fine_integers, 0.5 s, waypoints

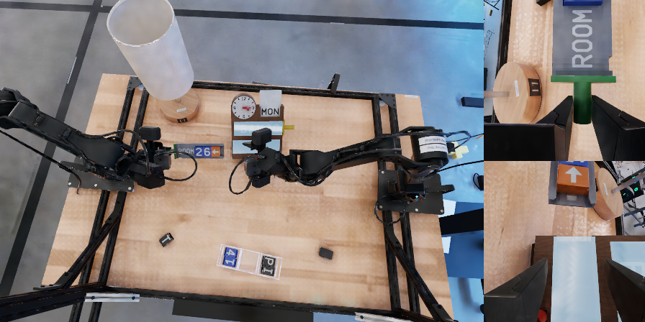R 79 36 97, 48 68 -55, 71 7 70, 44. L 63 283 92, 57 -38 -73, -80 -6 -60, 14. Camera -241 29 905, 34 2 -94, 7 -100 0
7930,3550,9739,15303,22828,14764,4449,6332,28340,9216,-18879,20292,-10662,1393

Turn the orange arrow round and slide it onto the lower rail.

7929,3550,9739,15298,22835,14771,4560,8636,27353,7041,-17513,19307,-11592,0
